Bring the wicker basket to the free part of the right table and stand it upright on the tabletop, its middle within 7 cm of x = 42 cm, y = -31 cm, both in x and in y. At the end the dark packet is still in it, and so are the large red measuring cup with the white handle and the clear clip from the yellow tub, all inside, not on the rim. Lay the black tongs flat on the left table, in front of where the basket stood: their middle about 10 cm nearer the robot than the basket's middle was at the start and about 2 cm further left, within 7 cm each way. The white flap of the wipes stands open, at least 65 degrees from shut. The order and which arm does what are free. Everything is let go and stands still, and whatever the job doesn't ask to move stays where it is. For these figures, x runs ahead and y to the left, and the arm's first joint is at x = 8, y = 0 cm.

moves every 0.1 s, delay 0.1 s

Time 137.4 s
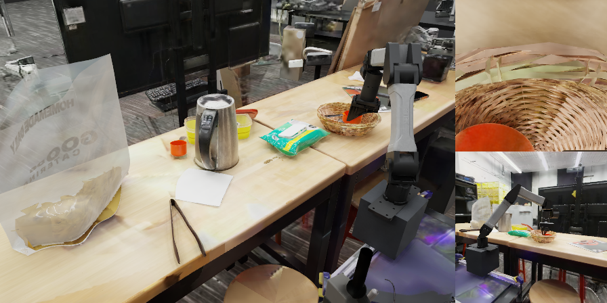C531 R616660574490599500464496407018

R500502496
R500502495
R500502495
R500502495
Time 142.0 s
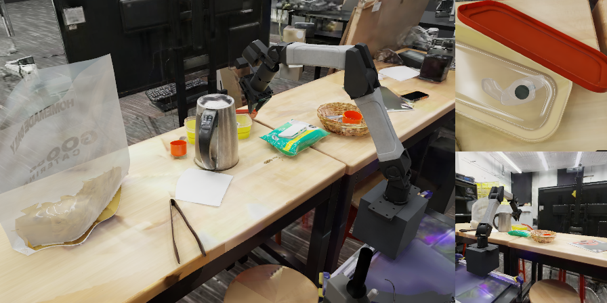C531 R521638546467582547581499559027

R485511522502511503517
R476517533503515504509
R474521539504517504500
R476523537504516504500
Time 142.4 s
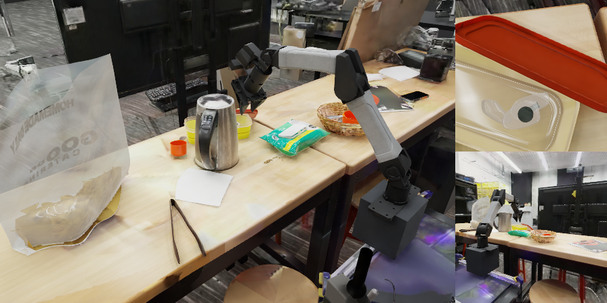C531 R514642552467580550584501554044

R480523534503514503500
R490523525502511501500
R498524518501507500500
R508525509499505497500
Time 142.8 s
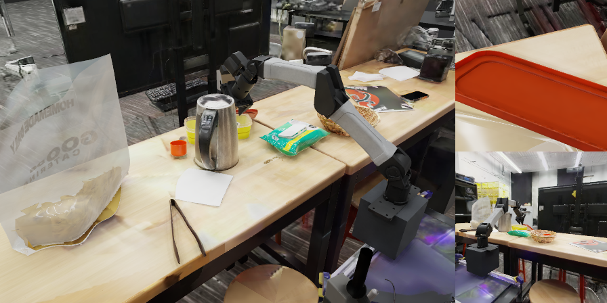C531 R504650562468576556589503546044

R508524508498504497500
R507523507498504497500
R507522506498504496500
R506514505499504497500
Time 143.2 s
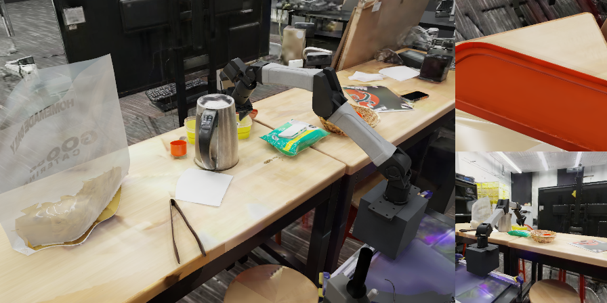C531 R505657563471578555589502545044

R505505504500503499500
R507499503500503499500
R507498503500503499500
R507498503500503499500
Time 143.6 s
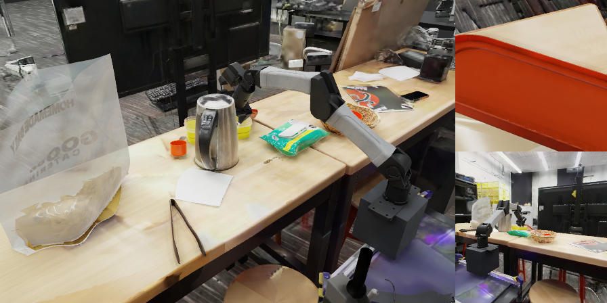C531 R504659563471579555589501545044

R507498503500503499500
R506498502500503499500
R506498502
R504498500
R503498499
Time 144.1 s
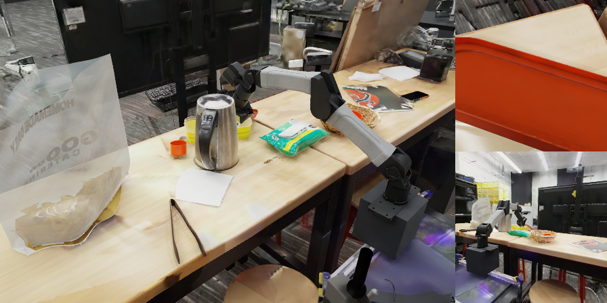C531 R506660564473579555590501543044

R501498499
R500497499
R500497499
R499497500
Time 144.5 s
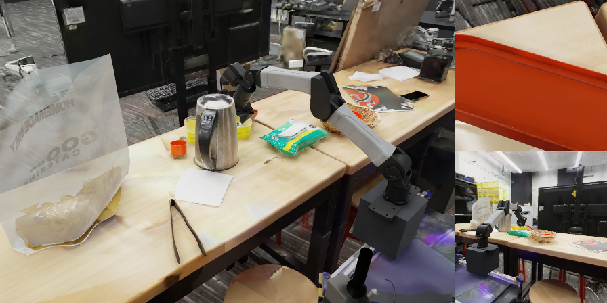C531 R506660564474579555591500542044

R499497500
R499497500
R499497500
R499497500
R499497500
R499497500
R499497500
R499498500
R499497500
R499498500
R499498500
R499498500501500500460
R499498500501500500460
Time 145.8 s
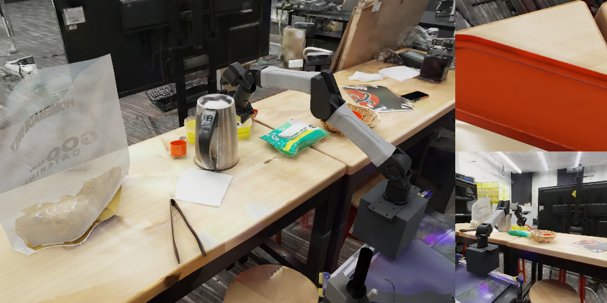C531 R506660564474579555591501542039

R500499500500500500467
R503507497498500497473
R503510496498499497493
R502509498
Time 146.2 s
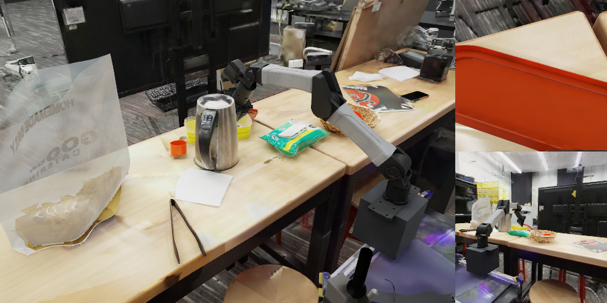C531 R506657565473578556591502542000

R500500500500500500500
R500500500
hold
hold
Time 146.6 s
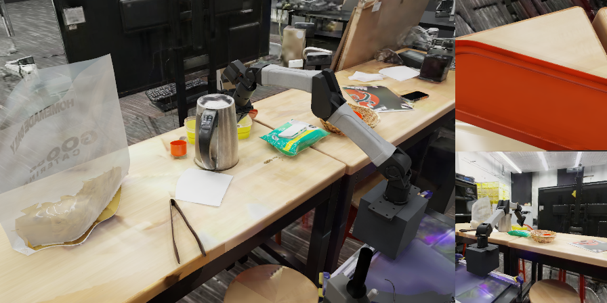C531 R506658564474579556591501542000

R499497501
R498496501
R498495501
R497493502
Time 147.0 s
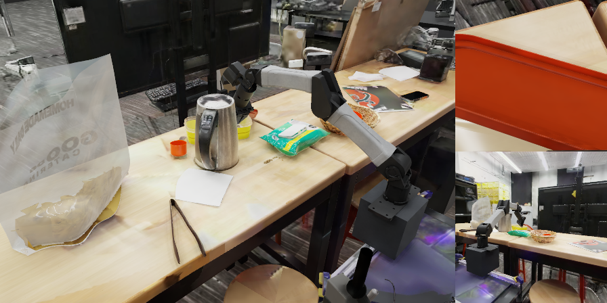C531 R507659564475579555591500542000

R497492502
R497492502
R498492501
R498493501
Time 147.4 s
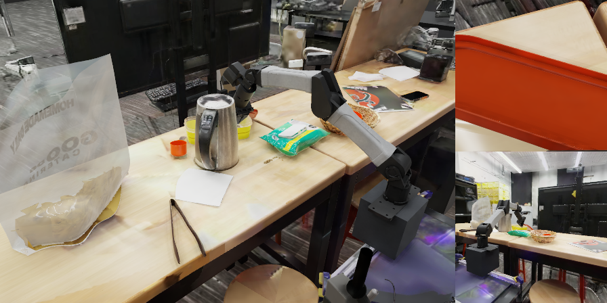C531 R507659564474579555591500542000

R499495501
hold
hold
R501503499
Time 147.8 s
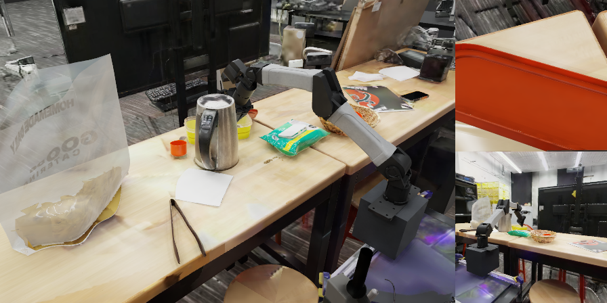C531 R506657564473578557591502542000

R501503499
R502491497500499500540
R503479494501499501540
R509466484500496500537
R515456475500492500515
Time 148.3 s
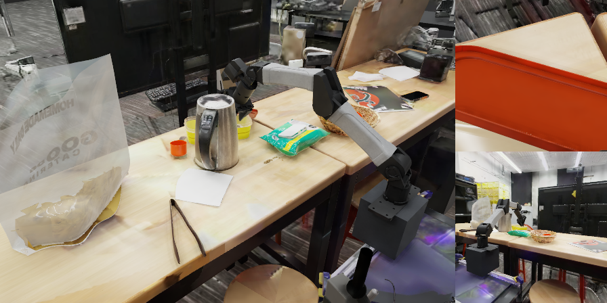C531 R507654564472577557591502542037

R524461466498488497500
R528471460496485496500
R524484463496485495500
R520494468495487495500
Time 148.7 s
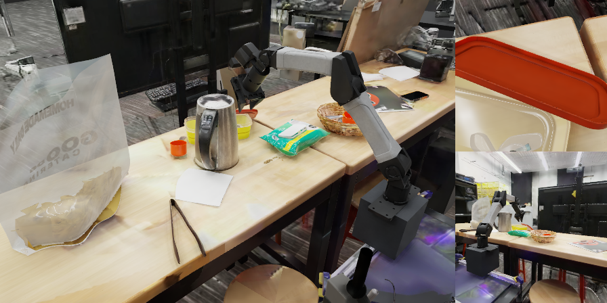C531 R516640555469578554587501549044

R513501477496490496500
R509503482496492497500
R505504488497495497500
R502504492498496498500
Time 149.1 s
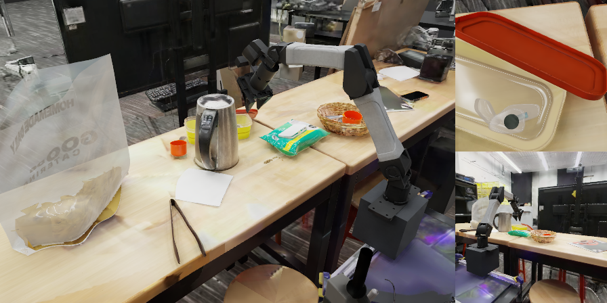C531 R521637549467580549583500556044

R501504494498497498500
R501505494498498499500
R501504494498498499500
R500504495
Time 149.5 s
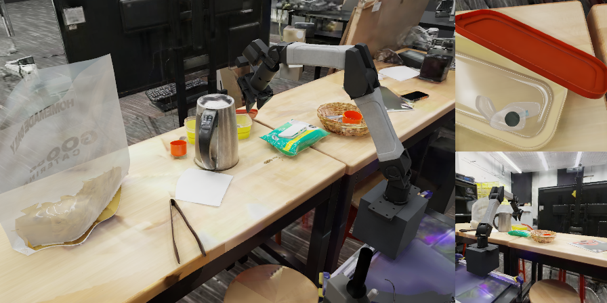C531 R521637548466581549582500557044

R499503496
R500502497
R500502498
R501502499
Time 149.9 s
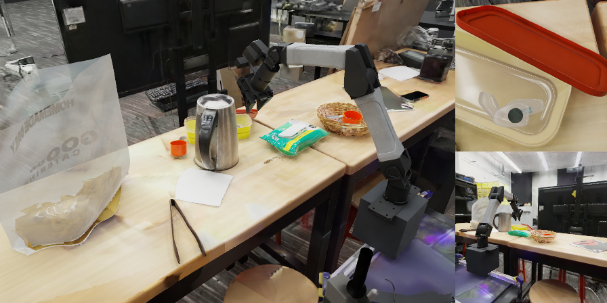C531 R520638547466581547581500558044

R501502499
R501502499
R501502500
R501502500
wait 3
R493507508500507500500
R486514515500514500500
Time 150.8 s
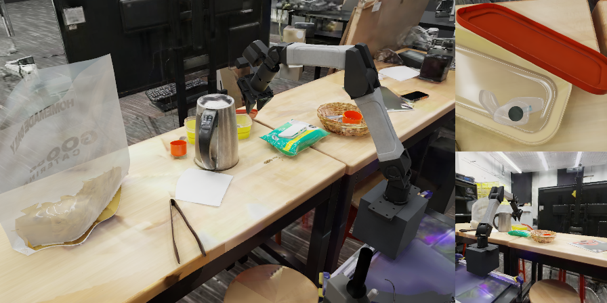C531 R521638547466582547581500559044

R475521523500518501500
R469531528500519501500
R474538524499516499500
R481540520499512498500
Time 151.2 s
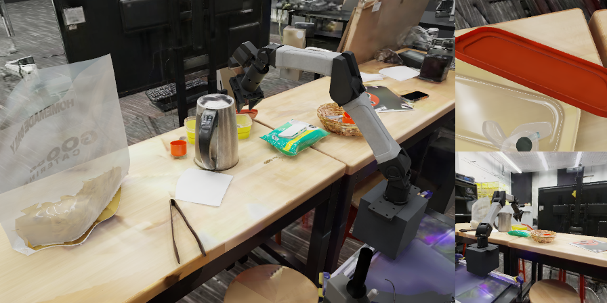C531 R512641553469580552588502548044

R491537513498508497500
R496533510498505497500
R499528508499503497500
R500525507499503497500
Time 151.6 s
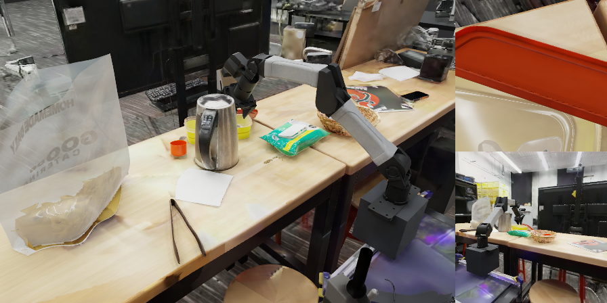C531 R508650556474581552590501543044

R499522507500503498500
R499522507500503498500
R499519507500503498500
R499517507500503498500
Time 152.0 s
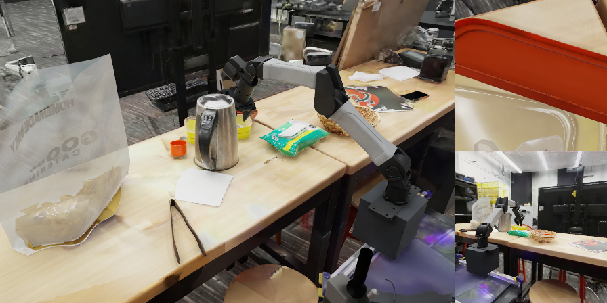C531 R508653556475582551590500543044

R498515506
R500513505
R501511505
R501511505
